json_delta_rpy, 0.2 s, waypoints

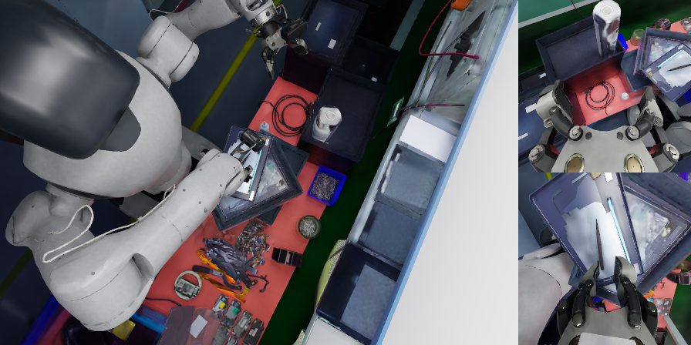R 265 112 253, -2 32 -95, 98 -18 -8, 25. L 258 448 359, 77 -30 -56, -37 -93 -2, 121. Camera 417 -51 1098, -11 21 -97, 88 47 0

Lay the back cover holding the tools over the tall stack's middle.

{"right": {"position": {"x": 52.7, "y": -83.8, "z": -7.8}, "rotation": {"roll": -0.8, "pitch": -3.3, "yaw": -14.9}, "grip": 0.22}}
